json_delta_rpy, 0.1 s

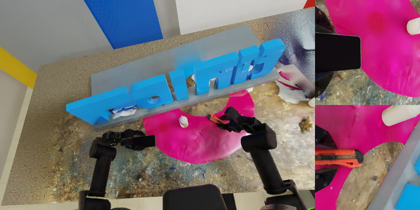R 481 -190 18, 40 50 -77, 78 -63 1, 37. L 408 289 9, 0 -58 -82, -100 1 -1, 74. Camera 146 -40 1091, 42 19 -89, -5 -97 -23

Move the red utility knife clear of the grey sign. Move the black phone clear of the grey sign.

{"right": {"position": {"x": 0.7, "y": 0.3, "z": 0.9}, "rotation": {"roll": -0.1, "pitch": -0.1, "yaw": 0.0}, "grip": 0.00}, "left": {"position": {"x": 0.2, "y": -0.1, "z": 1.2}, "rotation": {"roll": -0.1, "pitch": -0.1, "yaw": -0.2}, "grip": 0.32}}
